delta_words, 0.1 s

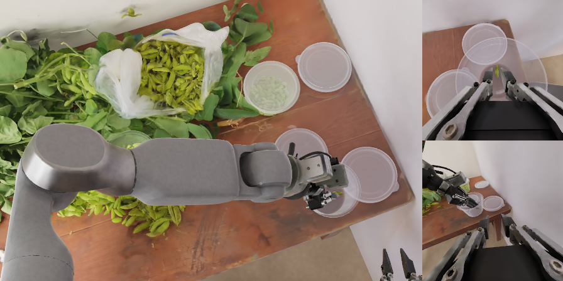R 343 1168 136, -2 49 87, 100 0 2, 30. L 258 1257 276, 58 81 8, 14 -1 -99, 18. Camera 1284, 0 96 29, 100 0 0

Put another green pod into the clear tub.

R right 0 close 1 L up 39 open 1
